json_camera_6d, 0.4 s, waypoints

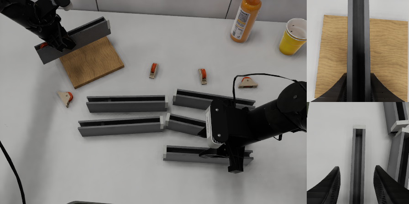R 109 88 614, -58 38 72, 2 -88 48, 37. L -222 -160 766, 39 24 89, 55 72 -43, 21. Camera 687, 0 -47 -88
{"right": {"position": [0.109, 0.088, 0.614], "rotation": [-0.815, -0.290, -0.501, 0.020, -0.879, 0.477], "gripper": 0.037}, "left": {"position": [-0.222, -0.160, 0.766], "rotation": [0.741, -0.656, -0.143, 0.550, 0.715, -0.431], "gripper": 0.021}}

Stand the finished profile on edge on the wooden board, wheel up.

{"right": {"position": [0.109, 0.088, 0.614], "rotation": [-0.818, -0.286, -0.498, 0.021, -0.882, 0.471], "gripper": 0.038}, "left": {"position": [-0.224, -0.156, 0.782], "rotation": [0.740, -0.652, -0.163, 0.549, 0.727, -0.413], "gripper": 0.000}}
